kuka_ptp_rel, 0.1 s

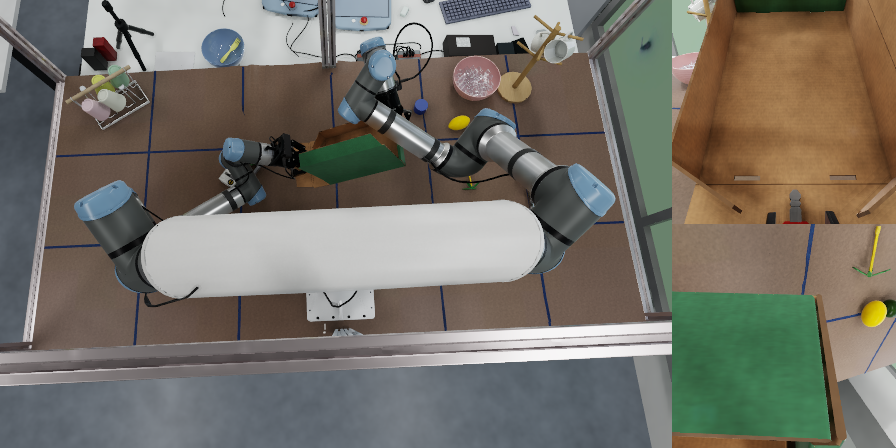R joints 53 -23 79 -176 128 14, 446 -219 356, -69 -30 -66, 5 -93 37, 10. L joints -39 -116 -89 -171 -125 -11, 433 79 225, 4 -84 -54, -100 -5 1, 38. Camera -148 13 1628, 24 0 -97, -5 -100 -1

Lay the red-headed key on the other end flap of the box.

R: GRIP(0.0)
L: PTP_REL {A1 -0.43, A2 0.36, A3 -0.67, A4 0.22, A5 -0.42, A6 -0.16}
L: GRIP(37.9)
